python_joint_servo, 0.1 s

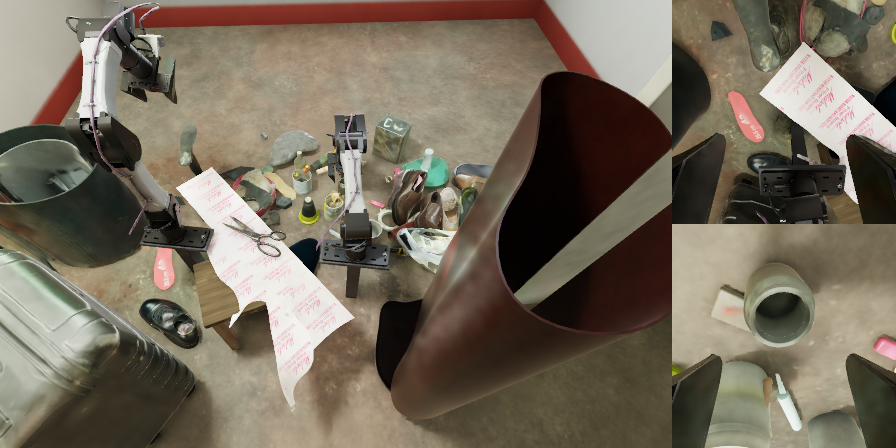R joints 9 163 109 -24 2 0, 477 -206 97, 22 0 -98, 15 -99 3, 87. L joints 10 86 110 -86 6 9, 281 320 614, 47 -1 -88, -1 -100 1, 87. Camera -515 -279 1264, 54 6 -84, 11 -99 0
right.servo_j([0.164, 2.843, 1.898, -0.410, 0.035, 0.007])
right.gripper.move(0.087)
left.servo_j([0.179, 1.501, 1.921, -1.505, 0.097, 0.163])
left.gripper.move(0.087)

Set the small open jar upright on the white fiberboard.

right.servo_j([0.158, 2.846, 1.901, -0.411, 0.018, 0.003])
